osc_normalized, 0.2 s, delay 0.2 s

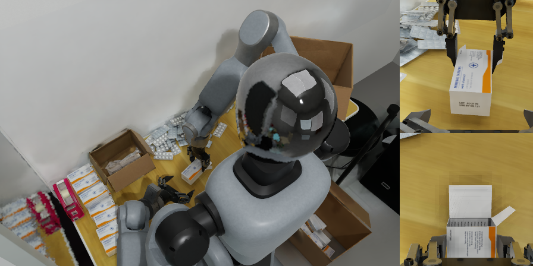R 335 -58 55, -1 1 -100, -97 -25 1, 52. L 302 32 66, 28 -80 -53, -94 -34 0, 102. Camera -220 318 1216, 48 -33 -81, -57 -82 0

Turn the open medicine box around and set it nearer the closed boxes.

[-0.002, 0.002, -0.049, 0.005, 0.001, 0.001, 0.07, 0.000, 0.000, 0.000, 0.000, 0.000, 0.000, -1.00]
